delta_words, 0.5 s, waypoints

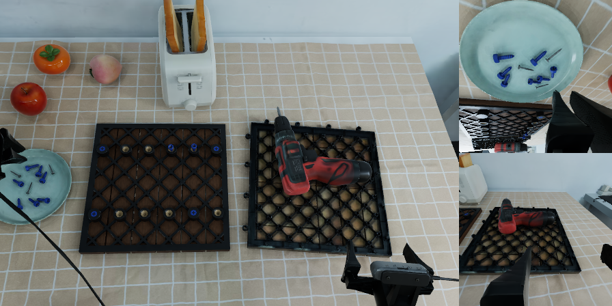R 331 727 194, 9 38 92, 100 -6 -7, 100. L -402 789 405, 33 92 23, -36 -10 93, 18. Camera 863, 6 88 47, 100 -7 0

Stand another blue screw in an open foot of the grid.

R right 0 L left 12 down 12 near 5 tipnear 3 ccw 5 tipright 5 open 1
